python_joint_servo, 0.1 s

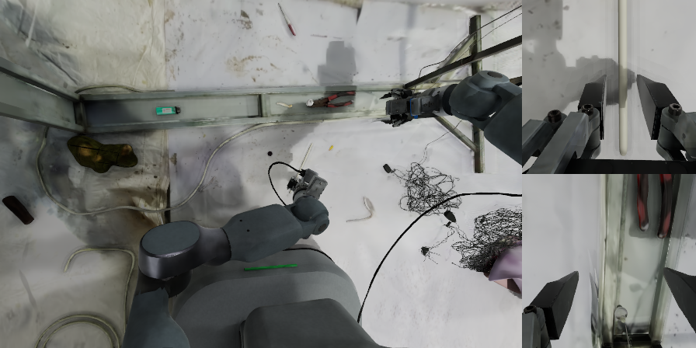R joints 18 42 -98 63 19 0 -38, 528 -415 152, 15 3 -99, 97 17 15, 73. L joints 34 -84 64 -73 -87 20 -53, 287 -151 14, 29 -20 -94, -45 -89 6, 25. Camera 338 141 859, -3 -18 -98, -1 -98 18
right.servo_j([0.309, 0.733, -1.713, 1.098, 0.323, 0.008, -0.664])
right.gripper.move(0.073)
left.servo_j([0.595, -1.470, 1.116, -1.272, -1.515, 0.357, -0.923])
left.gripper.move(0.025)

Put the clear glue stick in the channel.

right.gripper.move(0.074)
left.servo_j([0.598, -1.477, 1.119, -1.254, -1.510, 0.352, -0.909])
left.gripper.move(0.024)
